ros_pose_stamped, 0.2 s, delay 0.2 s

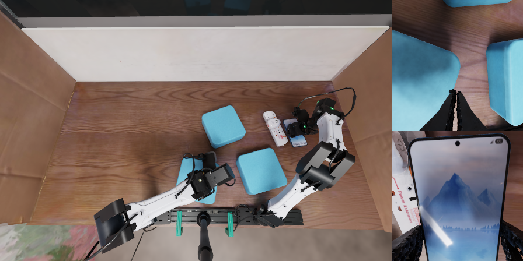R 392 -472 71, 12 -1 -99, 14 -99 3, 75. L 182 -54 120, 36 -31 -88, 10 -92 37, 0. Camera 65 28 898, 38 1 -93, 0 -100 -1
right_pose: {position: {x: 0.3920, y: -0.4722, z: 0.0710}, orientation: {x: 0.996, y: 0.070, z: 0.058, w: 0.011}}
right_gripper: {position: 0.0751}
left_pose: {position: {x: 0.1821, y: -0.0537, z: 0.1195}, orientation: {x: 0.966, y: 0.084, z: 0.169, w: 0.176}}
left_gripper: {position: 0.0000}

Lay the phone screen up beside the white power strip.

right_pose: {position: {x: 0.4283, y: -0.5144, z: 0.0567}, orientation: {x: 0.988, y: 0.128, z: 0.089, w: 0.014}}
right_gripper: {position: 0.0342}
left_pose: {position: {x: 0.1762, y: -0.1188, z: 0.1138}, orientation: {x: 0.975, y: 0.108, z: 0.136, w: 0.139}}
